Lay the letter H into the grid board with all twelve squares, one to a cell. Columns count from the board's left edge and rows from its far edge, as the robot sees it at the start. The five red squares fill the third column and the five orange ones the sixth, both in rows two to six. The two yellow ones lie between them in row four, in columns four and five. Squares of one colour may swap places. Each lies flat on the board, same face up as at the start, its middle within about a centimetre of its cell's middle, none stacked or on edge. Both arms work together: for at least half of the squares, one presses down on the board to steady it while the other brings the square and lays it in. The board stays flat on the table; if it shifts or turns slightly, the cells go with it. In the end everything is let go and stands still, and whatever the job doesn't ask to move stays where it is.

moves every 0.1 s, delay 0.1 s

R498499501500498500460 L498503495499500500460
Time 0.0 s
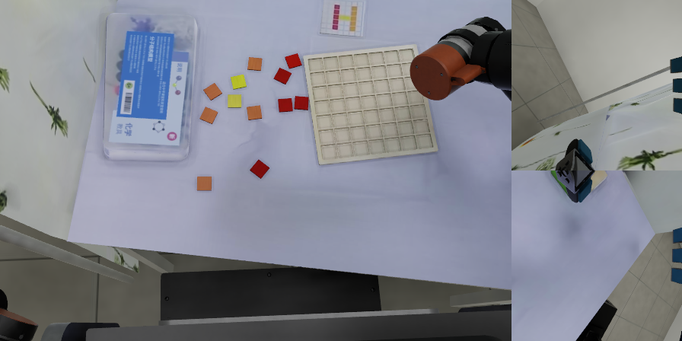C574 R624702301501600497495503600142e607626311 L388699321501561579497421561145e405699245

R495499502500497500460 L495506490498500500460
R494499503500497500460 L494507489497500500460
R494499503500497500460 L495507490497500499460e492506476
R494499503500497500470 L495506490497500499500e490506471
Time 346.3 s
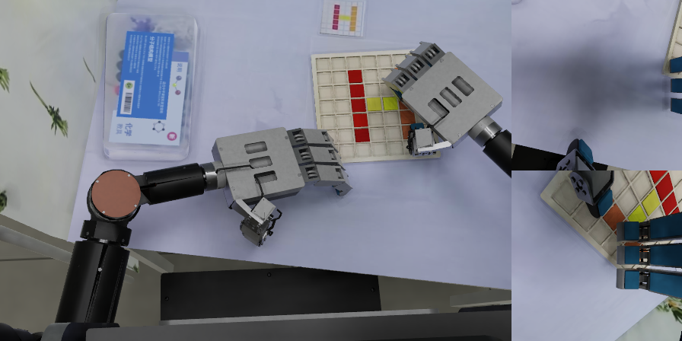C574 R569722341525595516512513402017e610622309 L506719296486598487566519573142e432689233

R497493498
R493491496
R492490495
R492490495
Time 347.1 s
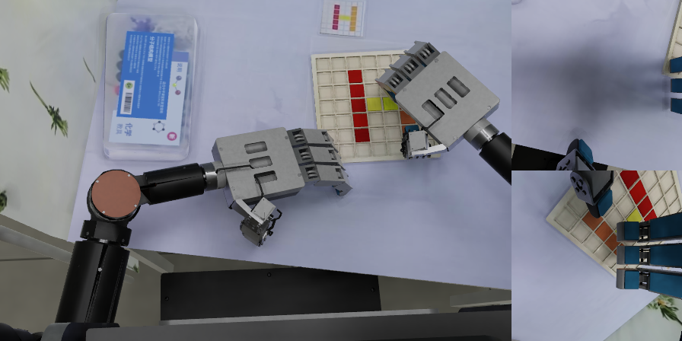C574 R565715338526595516512513402017e607617309 L506719296486598487566519573142e432689233

hold
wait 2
R499497504e500496500
R497490516498501503500e501484498
R496479530495502506500e502470496
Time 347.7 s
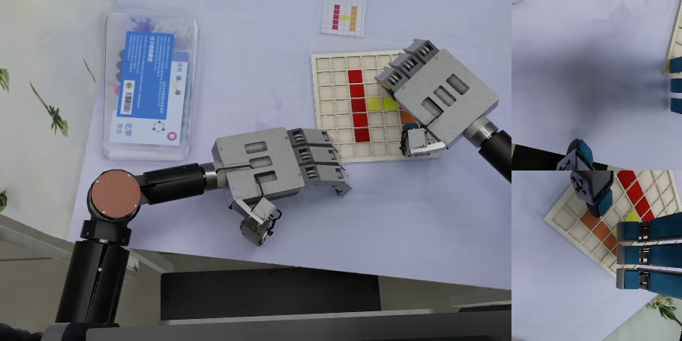C574 R563713340523596514512511401017e607612308 L506719296486598487566519573142e432689233

R498469538495503506500e504461493
R499464539496504506500e504462491
R500465534497504506500e503468491
R501476522498503503500e502479493
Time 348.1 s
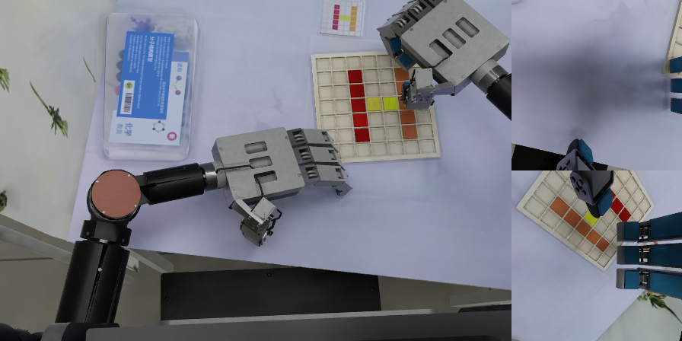C574 R562700356514599504505503400018e608600306 L506719296486598487566519573142e432689233

R500490509e501492497
R500498501
hold
hold
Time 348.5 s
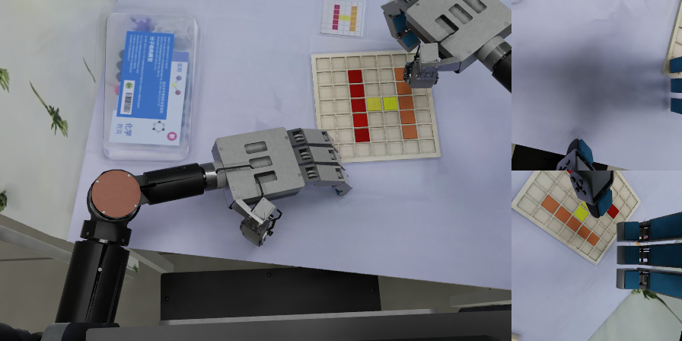C574 R562697358514599504504503400018e609596304 L506719296486598487566519573142e432689233

hold
R500500500500500500540
R500500500500500500540
R500500500500500500540
R500500500500500500540
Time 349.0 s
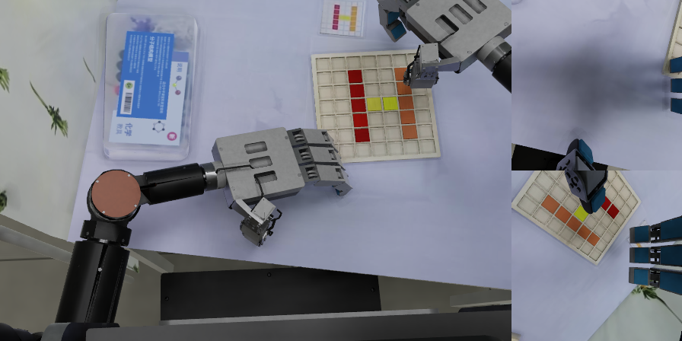C574 R562697358514599504504503400069e609596304 L506719296486598487566519573142e432689233

R500500500500500500540
R500500500500500500540
R500500500500500500537
R500500500500500500520
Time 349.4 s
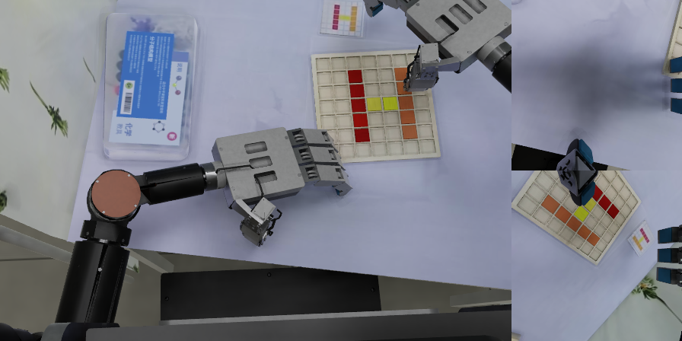C574 R562697358514599504504503400132e609596304 L506719296486598487566519573142e432689233

R500500500500500500506
hold
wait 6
L496492500e500500502
L489472501e500499506
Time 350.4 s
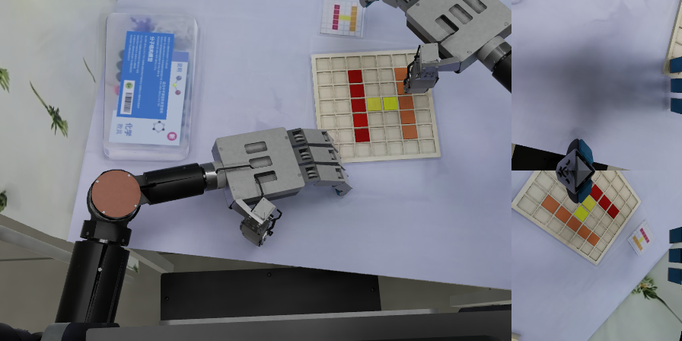C574 R562697358514599504504503400137e609596304 L506718296485598487566519573142e432689233

L484460501e500499510
L487469501e499499508
L494488501e500500504
L499499501
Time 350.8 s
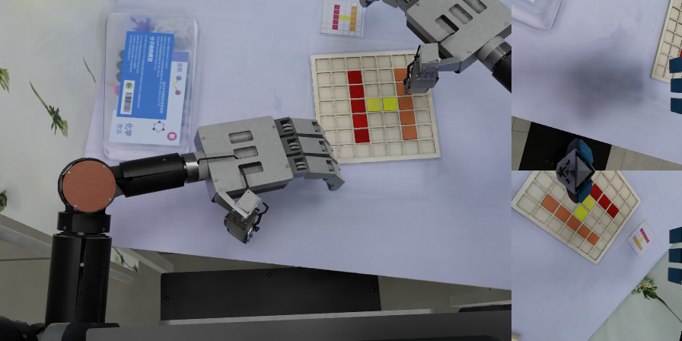C574 R562697358514599504504503400137e609596304 L501705295485598487566520573142e432689236

hold
hold
hold
hold
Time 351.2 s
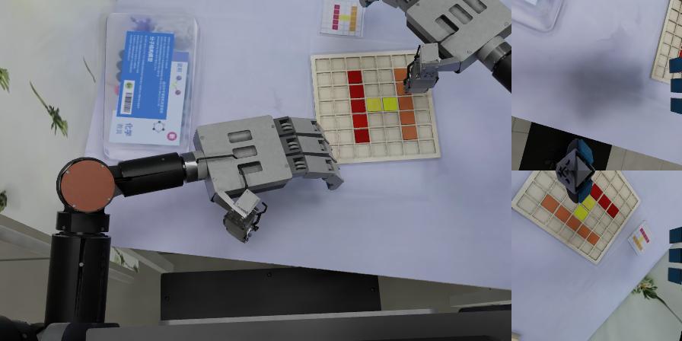C574 R562697358514599504504503400137e609596304 L501705295485598487566520573142e432689236

hold
hold
hold
hold
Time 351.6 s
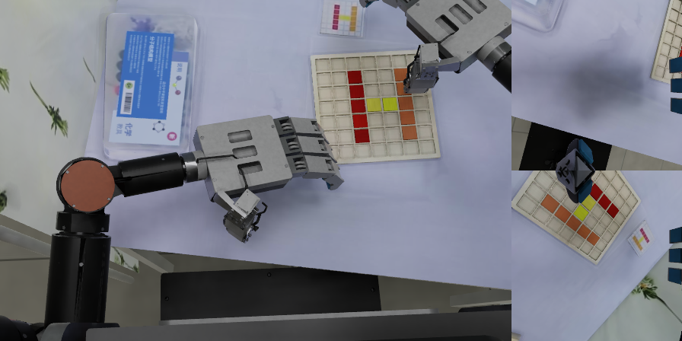C574 R562697358514599504504503400137e609596304 L501705295485598487566520573142e432689236

hold
hold
hold
hold
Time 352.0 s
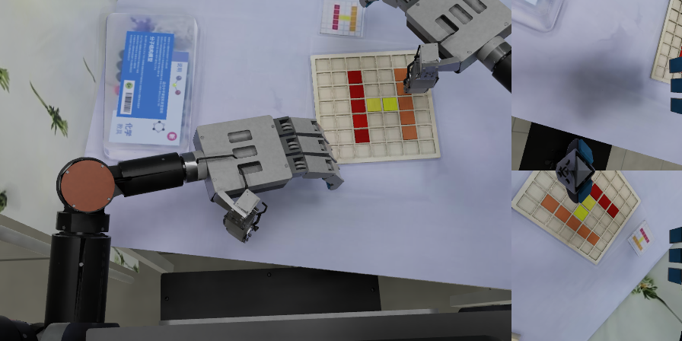C574 R562697358514599504504503400137e609596304 L501705295485598487566520573142e432689236

done
